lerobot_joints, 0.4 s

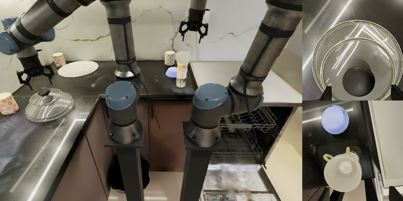R joints -72 -79 -107 -80 93 28, 442 -147 285, 4 8 -100, -17 -98 -8, 87. L joints -5 -93 -116 -62 89 45, 172 623 143, 1 0 -100, 64 -77 1, 87. Camera -560 5 579, 82 7 -57, 7 -100 -3
{"right_j1.pos": -71.8, "right_j2.pos": -79.4, "right_j3.pos": -107.2, "right_j4.pos": -80.1, "right_j5.pos": 93.5, "right_j6.pos": 28.0, "right_grip.pos": 100, "left_j1.pos": -4.6, "left_j2.pos": -92.7, "left_j3.pos": -115.6, "left_j4.pos": -61.9, "left_j5.pos": 89.4, "left_j6.pos": 45.2, "left_grip.pos": 99}

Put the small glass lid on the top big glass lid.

{"right_j1.pos": -71.8, "right_j2.pos": -79.4, "right_j3.pos": -107.2, "right_j4.pos": -80.1, "right_j5.pos": 93.5, "right_j6.pos": 28.0, "right_grip.pos": 100, "left_j1.pos": -4.6, "left_j2.pos": -90.3, "left_j3.pos": -112.0, "left_j4.pos": -67.6, "left_j5.pos": 89.4, "left_j6.pos": 45.2, "left_grip.pos": 100}
